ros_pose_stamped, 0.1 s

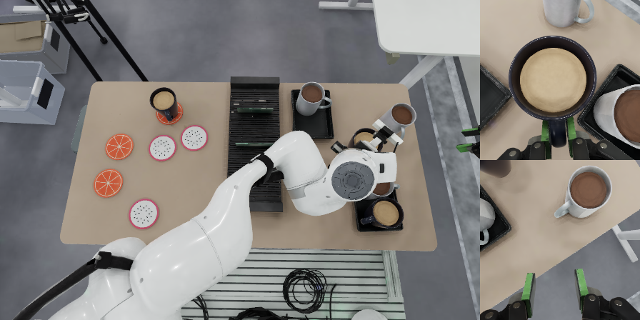R 553 -592 198, 19 34 -92, 87 -50 0, 42. L 525 -318 124, 38 -39 -84, -71 -70 1, 16. Camera 294 2 855, 29 2 -96, 1 -100 -2
right_pose: {position: {x: 0.5525, y: -0.5919, z: 0.1984}, orientation: {x: -0.849, y: -0.491, z: -0.170, w: 0.099}}
right_gripper: {position: 0.0419}
left_pose: {position: {x: 0.5252, y: -0.3184, z: 0.1236}, orientation: {x: 0.885, y: -0.367, z: 0.263, w: 0.113}}
left_gripper: {position: 0.0161}

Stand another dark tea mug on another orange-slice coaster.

right_pose: {position: {x: 0.5526, y: -0.5921, z: 0.1985}, orientation: {x: -0.849, y: -0.491, z: -0.170, w: 0.099}}
right_gripper: {position: 0.0421}
left_pose: {position: {x: 0.4908, y: -0.2886, z: 0.1245}, orientation: {x: 0.888, y: -0.361, z: 0.263, w: 0.108}}
left_gripper: {position: 0.0000}
